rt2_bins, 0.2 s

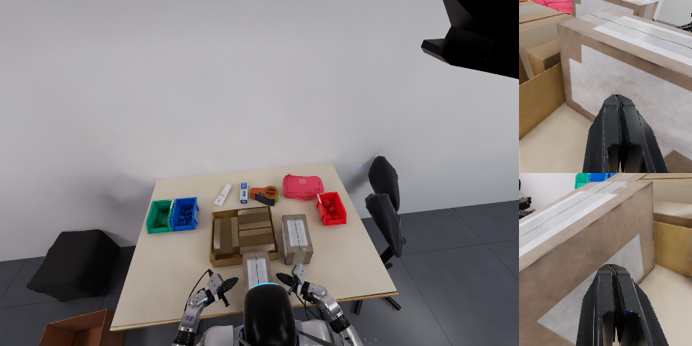R 225 -64 104, 53 82 -20, 77 -57 -28, 0. L 218 110 106, 53 -82 -21, -82 -56 12, 0. Camera -82 9 1015, 70 -2 -71, -5 -100 -2

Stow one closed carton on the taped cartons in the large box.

0 128 128 128 128 128 128 255 128 127 128 128 128 128 255
